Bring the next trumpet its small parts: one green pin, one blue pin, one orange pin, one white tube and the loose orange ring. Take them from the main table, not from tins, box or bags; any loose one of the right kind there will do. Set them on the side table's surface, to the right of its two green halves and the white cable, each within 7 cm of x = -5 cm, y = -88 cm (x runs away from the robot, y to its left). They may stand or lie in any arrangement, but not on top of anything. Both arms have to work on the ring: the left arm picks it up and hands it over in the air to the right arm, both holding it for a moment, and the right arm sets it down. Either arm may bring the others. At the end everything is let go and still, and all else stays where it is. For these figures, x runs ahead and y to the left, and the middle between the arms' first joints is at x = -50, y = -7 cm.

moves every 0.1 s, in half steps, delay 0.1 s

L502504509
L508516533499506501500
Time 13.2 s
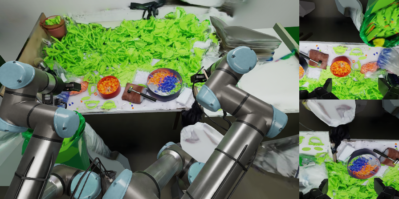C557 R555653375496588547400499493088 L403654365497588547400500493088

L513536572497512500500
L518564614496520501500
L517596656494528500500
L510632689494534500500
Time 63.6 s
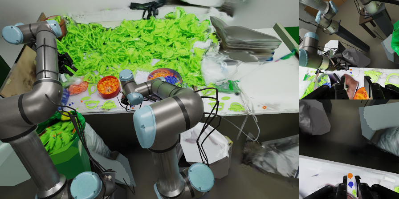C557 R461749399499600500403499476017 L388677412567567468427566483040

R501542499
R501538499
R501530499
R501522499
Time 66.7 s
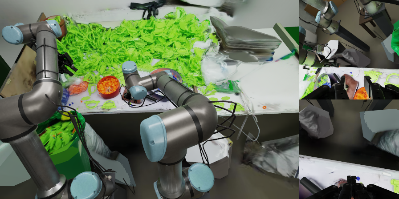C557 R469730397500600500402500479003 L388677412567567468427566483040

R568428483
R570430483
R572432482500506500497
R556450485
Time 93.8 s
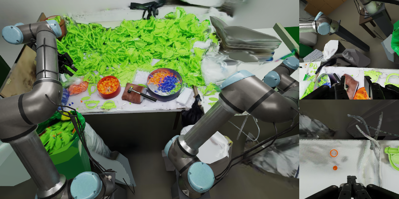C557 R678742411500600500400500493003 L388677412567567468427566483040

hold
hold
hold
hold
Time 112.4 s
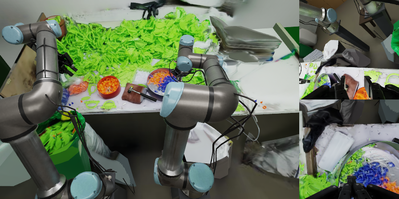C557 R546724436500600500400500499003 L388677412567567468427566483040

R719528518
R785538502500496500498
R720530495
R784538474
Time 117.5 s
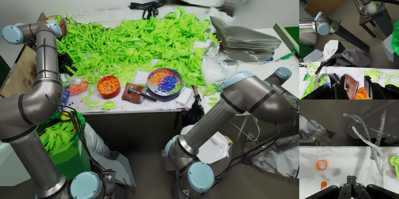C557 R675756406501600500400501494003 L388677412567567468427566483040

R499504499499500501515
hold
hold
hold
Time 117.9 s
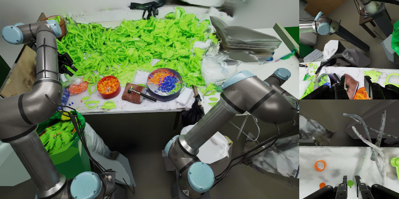C557 R674758405500600500400500493017 L388677412567567468427566483040

hold
hold
hold
hold
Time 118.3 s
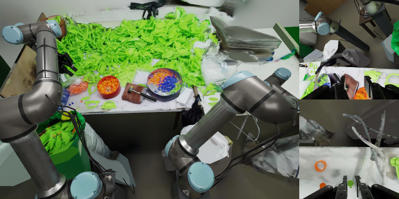C557 R674757405500600499400500494017 L388677412567567468427566483040

hold
R500492500
R500482500
R500464500
R500448500
R497430500
R493418498
R488412495501500499520
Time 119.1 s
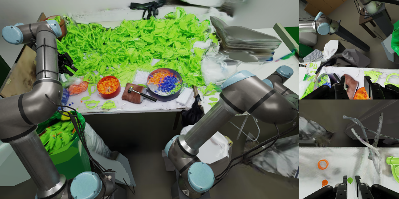C557 R674752405500600499400500494017 L388677412567567468427566483040

R481408493501500499520
R472410490501500499520
R465412485501500501520
R454416482501500501506
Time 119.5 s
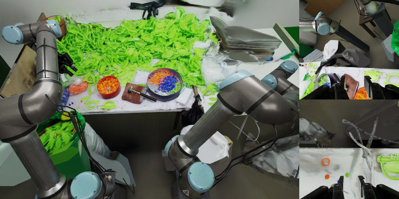C557 R673741404500600500400500494034 L388677412567567468427566483040

R449420478
R443424478
R441426475
R436430473
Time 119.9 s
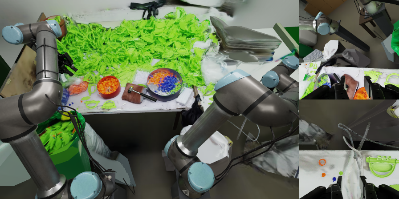C557 R667732402500600500400500494037 L388677412567567468427566483040

R434432473
R432436472
R429438472
R446452478
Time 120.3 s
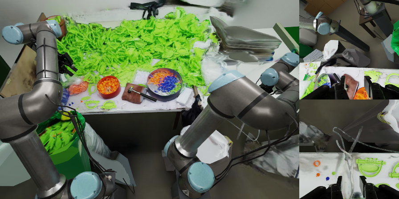C557 R659724399500600500400500494037 L388677412567567468427566483040

R463468485
R478482490
R488490495
R493496498
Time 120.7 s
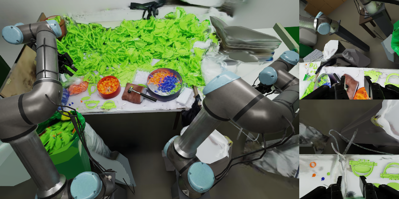C557 R654719397500600500400500494037 L388677412567567468427566483040

R497498500
hold
hold
hold
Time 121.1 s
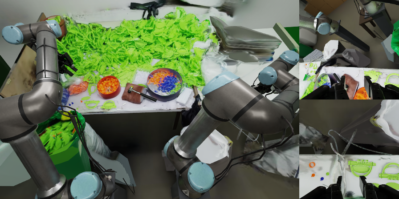C557 R654718396500600500400500494037 L388677412567567468427566483040

hold
R494502508500496500500
R470506529500488500500
R432510562500474500500
R386516601500458500500
R332522636500440500500
R275528662500424500500
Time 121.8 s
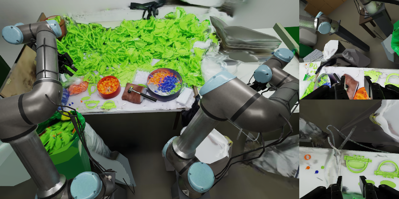C557 R647719403500600500401500484037 L388677412567567468427566483040

R309522631500436500500
R265526638500424500500
R322520598500444500500
R265526612500428500500
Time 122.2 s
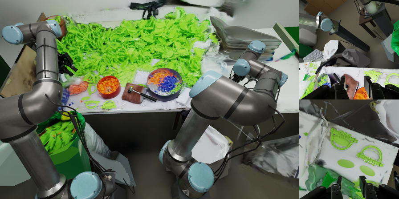C557 R622722420500600500410500457037 L388677412567567468427566483040

R318522581500446500500
R248528592499428499500
R302522566499444499500
R229528571499424499500
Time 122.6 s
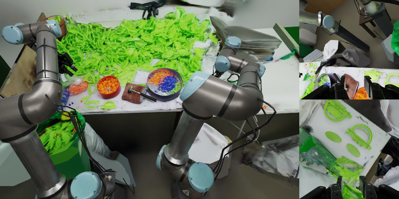C557 R597724432500600500424500435037 L388677412567567468427566483040

R287522549500440500500
R215528546500420500500
R277524529500438500500
R206530517500420500500
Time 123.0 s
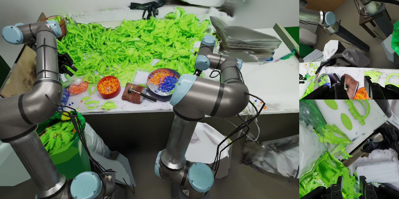C557 R568727439500600500446500416037 L388677412567567468427566483040

R271524507500438500500
R205530489500422500500
R274524486500440500500
R213528462500422500500
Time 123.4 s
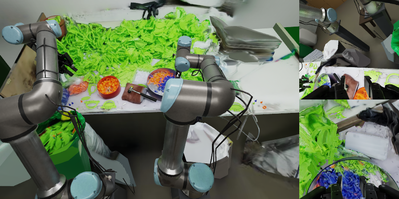C557 R536730441500600500473500404037 L388677412567567468427566483040

R280522465499440499500
R228528436499426499500
R292522446499444499500
R250526419500430500500
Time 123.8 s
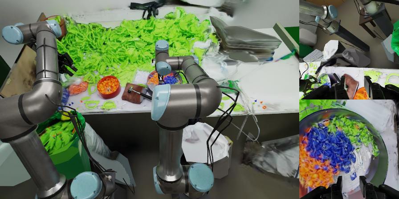C557 R506733437500600500501500400037 L388677412567567468427566483040

R311520434500446500500
R276524407500434500500
R258526383500428500500
R305522400500442500500
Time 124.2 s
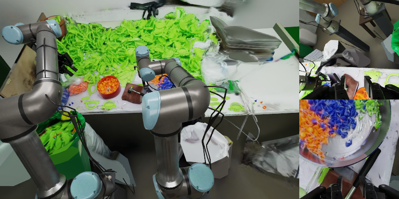C557 R479735428500600500527500404037 L388677412567567468427566483040

R303522386500440500500
R321522386500444500500
R338520389499448499500
R373518407499458499500
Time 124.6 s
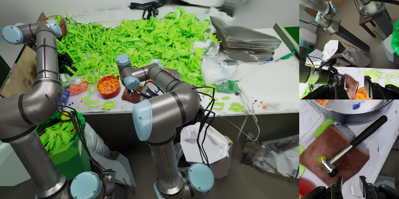C557 R455737415500600500550500413037 L388677412567567468427566483040

R416512435499472499500
R451508463500484500500
R476504481500492500500
R488504492
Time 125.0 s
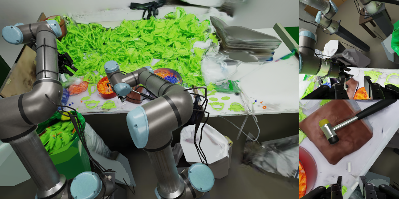C557 R443739406500600500562500421037 L388677412567567468427566483040

R495504497
R497504497
hold
hold
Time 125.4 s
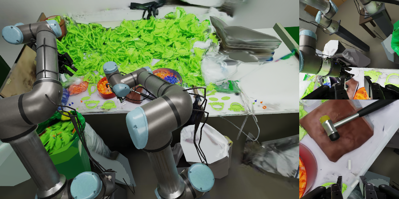C557 R442739405500600500563500422037 L388677412567567468427566483040

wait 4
R507506507500500500484
R513514512500500500484
R516524515500500500484
R520530517
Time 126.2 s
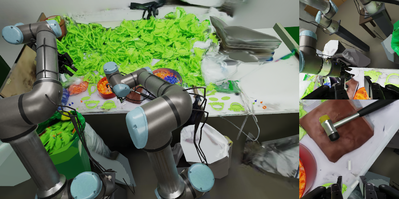C557 R442740405500600500563500422031 L388677412567567468427566483040

R516536515
R515540514
R512542511
R509544508
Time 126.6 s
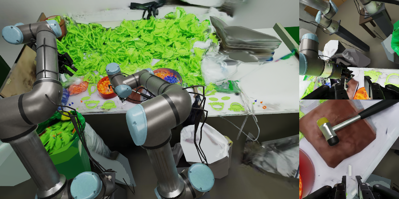C557 R444744407500600500563500422021 L388677412567567468427566483040

R507546505
R504546504
R503546503
R503546503
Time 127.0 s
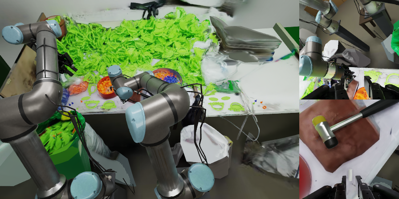C557 R445750408500600500563500422021 L388677412567567468427566483040

R501540501
R501536501
R501528501
R501522501
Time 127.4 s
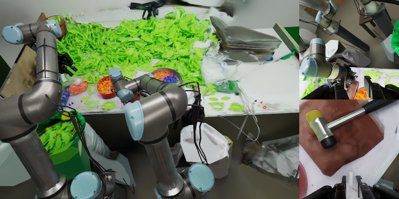C557 R445755408500600500563500422021 L388677412567567468427566483040

R501516501
R501512501
R501506501500500500479
R500504500500500500479
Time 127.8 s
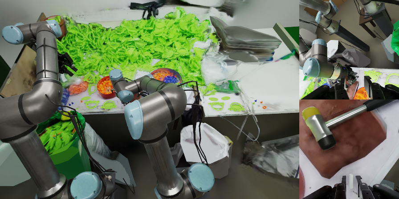C557 R445757408500600500563500422021 L388677412567567468427566483040

R500502500500500500479
hold
R500500500500500500493
R500500500500500500495
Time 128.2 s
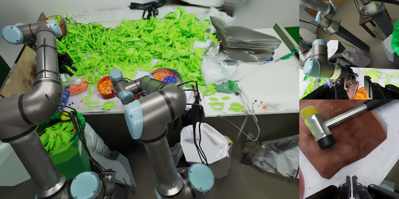C557 R445757408500600500563500422006 L388677412567567468427566483040

R500500500500500500495
R500500500500500500495
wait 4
R500490500
R500482500
R500464500
R501446501
R503426503501512501495
R506414500501522501495
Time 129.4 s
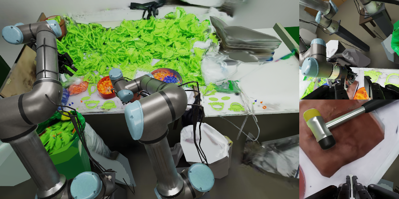C557 R445754408500600499563499422006 L388677412567567468427566483040

R513406499501534501495
R517404498500540500495
R526404496500544500495
R534406494500546500495
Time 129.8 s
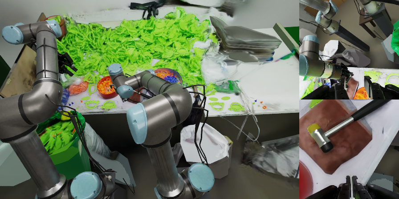C557 R447744408500600499553500415006 L388677412567567468427566483040

R543408491500548500495
R550412490501548499495
R556416488501548499495
R560420487501548499495
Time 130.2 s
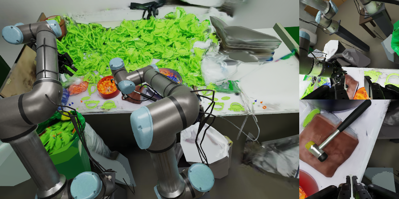C557 R451734407500600499535499407006 L388677412567567468427566483040

R566424487500548500495
R569426484500548500495
R572430485501548501495
R572430485501548501495
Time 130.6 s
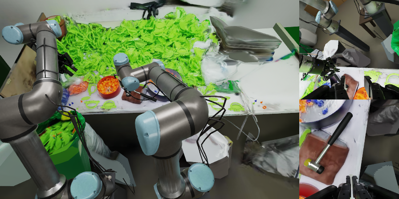C557 R459725405500600499516499401006 L388677412567567468427566483040

R556448488501536501495
R537464491500524500495
R522478494500514500495
R510488496500506500495
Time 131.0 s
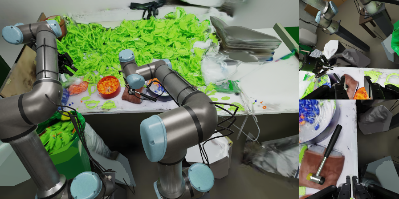C557 R466718404500600500500500400006 L388677412567567468427566483040

R506492498
R503494500
R501496499
hold
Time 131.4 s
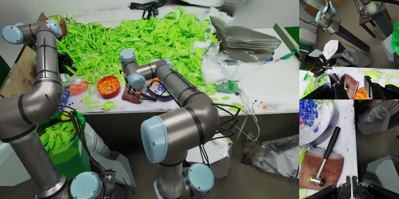C557 R467717403500600500498500400006 L388677412567567468427566483040

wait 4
R508502509500502500495
R532504530500510500495
R573510561500520500495
R624516596500532500495
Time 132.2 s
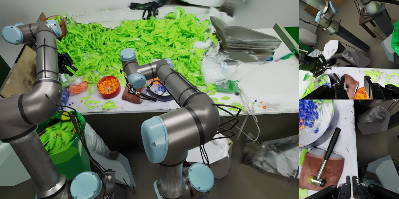C557 R468717404500600500497500400006 L388677412567567468427566483040

R683524629500544500495
R744530653500556500495
R706526622500546500495
R753530626500556500495
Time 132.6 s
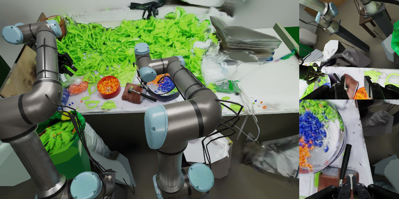C557 R487719418500600500481500402006 L388677412567567468427566483040

R690524588500542500495
R752530595500552500495
R696524567500540500495
R769532572500554500495
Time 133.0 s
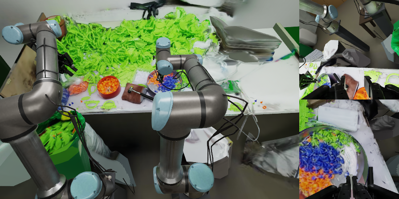C557 R514723431500600500461500408006 L388677412567567468427566483040

R711524551500542500495
R788532548500556500495
R726526532500542500495
R802534519500556500495
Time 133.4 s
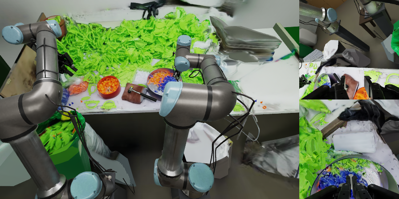C557 R543726438500600500444500417006 L388677412567567468427566483040

R735528509500544500495
R807536488500556500495
R738530485500544500495
R803538456500556500495
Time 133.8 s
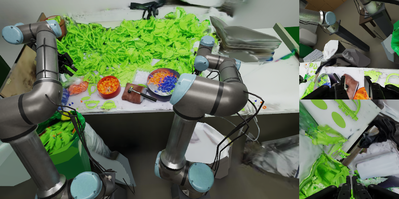C557 R575729440500600500428500431006 L388677412567567468427566483040

R732530461500544500495
R791536427500554500495
R721528439500542500495
R771536405500552500495
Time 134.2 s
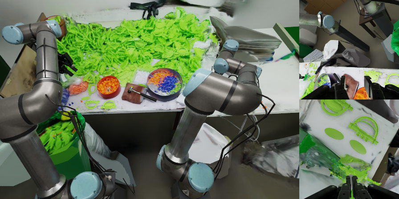C557 R607733435500600500415500447006 L388677412567567468427566483040

R705528423500540500495
R743534389500548500495
R682526414500536500495
R711532383500542500495
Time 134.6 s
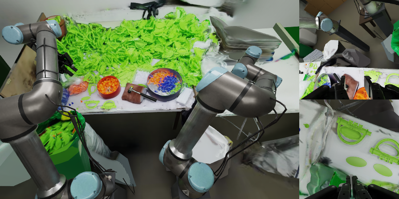C557 R635737424500600500407500464006 L388677412567567468427566483040

R719534365500546500495
R677528386500538500495
R670528379500538500495
R644524388500532500495
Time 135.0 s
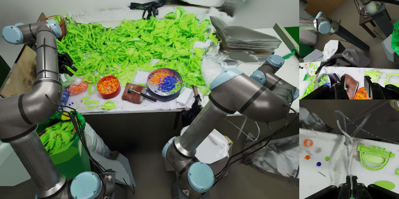C557 R659740410500600500402500480006 L388677412567567468427566483040

R616520408500526500495
R581514434500518500495
R549510459500512500495
R527506479500506500495
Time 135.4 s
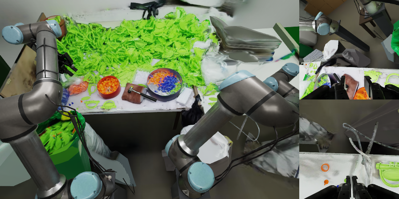C557 R673742399500600500400500491006 L388677412567567468427566483040

R515504490
R509504495
R506504498
R501502499
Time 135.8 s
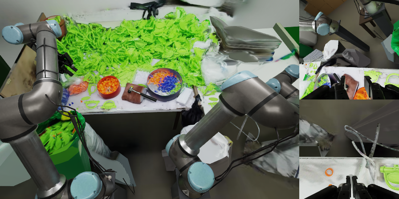C557 R676742397500600500400500493006 L388677412567567468427566483040

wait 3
R503510500
R506520500
R507530502
R508536501
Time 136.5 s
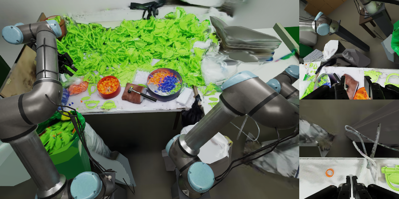C557 R676744397500600500400500493006 L388677412567567468427566483040

R506540500
R504542499
R501544499
R501544499
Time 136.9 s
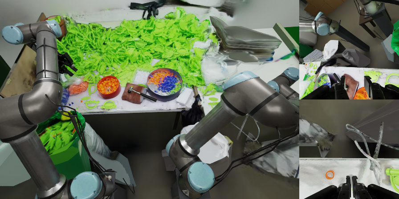C557 R677748397500600500400500493006 L388677412567567468427566483040

R500544500
R500544500
R500538500
R500534500
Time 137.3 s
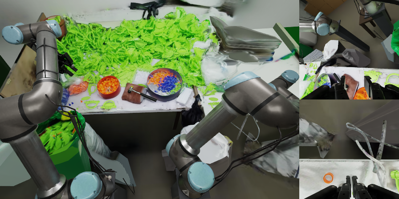C557 R678753397500600500400500493006 L388677412567567468427566483040

R499528499
R499522499
R499516499
R499512499
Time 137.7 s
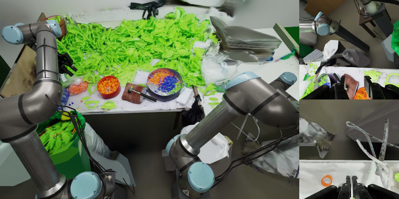C557 R678757397500600500400500493006 L388677412567567468427566483040

R499508499499500501516
R499506499499500501516
R499504499499500501516
R500502500500500500516
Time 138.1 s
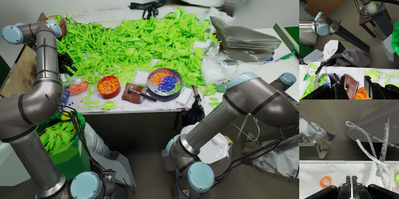C557 R677758397500600500400500493011 L388677412567567468427566483040

R500500500500500500505
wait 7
R500490500
R500482500
R499464501
R500446503
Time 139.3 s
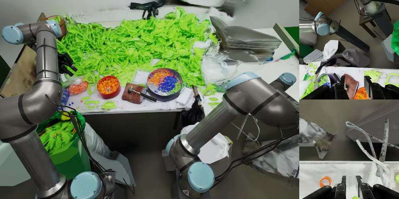C557 R677758397500600500400500493022 L388677412567567468427566483040

R501432504
R501422507
R501418513500500500540
R500414518500500500540
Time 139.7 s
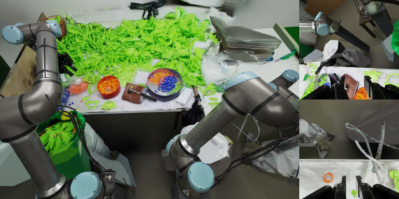C557 R677751397500600500400500493022 L388677412567567468427566483040

R498414525500500500540
R498416531500500500540
R498418537500500500535
R497420542500500500521
